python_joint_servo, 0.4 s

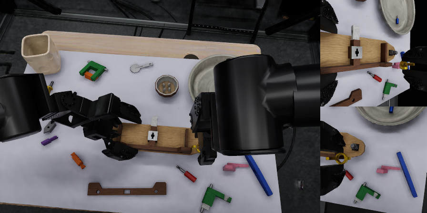R joints -117 -26 108 -122 96 -71 -18, 332 -69 133, 0 1 -100, -99 -13 0, 25. L joints 82 118 57 -114 53 11 -32, 368 92 64, -1 -70 -71, -100 1 1, 76. Camera 155 21 759, 41 3 -91, 7 -100 0
right.servo_j([-2.042, -0.458, 1.893, -2.129, 1.684, -1.236, -0.308])
right.gripper.move(0.025)
left.servo_j([1.436, 2.060, 0.993, -1.996, 0.922, 0.188, -0.562])
left.gripper.move(0.076)

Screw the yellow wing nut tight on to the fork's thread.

right.servo_j([-2.071, -0.449, 1.945, -2.052, 1.662, -1.207, -0.321])
right.gripper.move(0.000)
left.gripper.move(0.035)
